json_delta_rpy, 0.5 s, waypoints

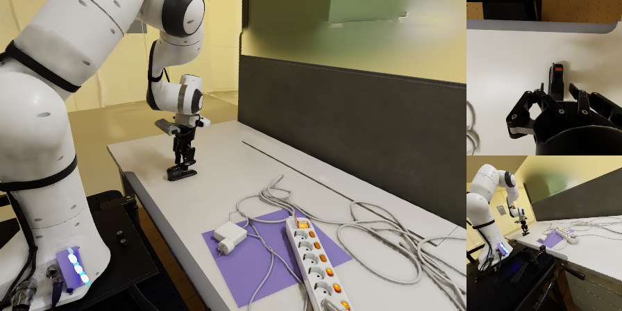R 411 373 50, -22 0 -98, 0 100 0, 67. Camera 44 -537 542, 51 75 -42, 83 -56 0

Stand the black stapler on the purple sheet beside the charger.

{"arm": {"position": {"x": -4.8, "y": 0.9, "z": -32.2}, "rotation": {"roll": 0.1, "pitch": -0.5, "yaw": 0.1}, "grip": 0.59}}
